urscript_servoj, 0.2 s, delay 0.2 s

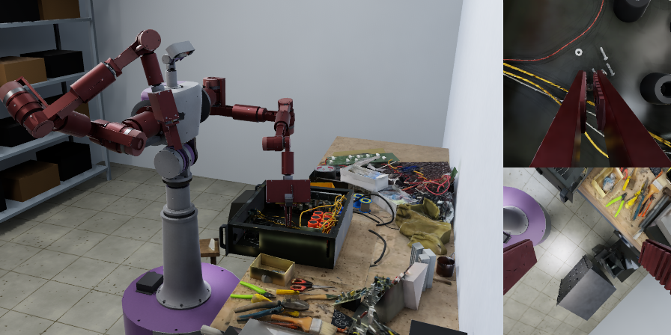R joints 80 26 -27 -108 125 113 2, 262 -470 413, 26 -1 -97, 64 -75 18, 92. L joints 0 95 12 -73 -89 55 -9, 522 -118 30, 14 -38 -92, -94 -34 -1, 6. Camera 946 -1676 835, -32 88 -34, 94 34 0
servoj([1.3922, 0.4457, -0.4741, -1.8882, 2.1824, 1.9694, 0.0430]) # right
rq_move(0) # right
servoj([0.0057, 1.6551, 0.2067, -1.2792, -1.5537, 0.9632, -0.1615]) # left
rq_move(239) # left

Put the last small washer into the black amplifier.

rq_move(2) # right
servoj([0.0098, 1.6558, 0.2099, -1.2784, -1.5482, 0.9569, -0.1637]) # left
rq_move(202) # left
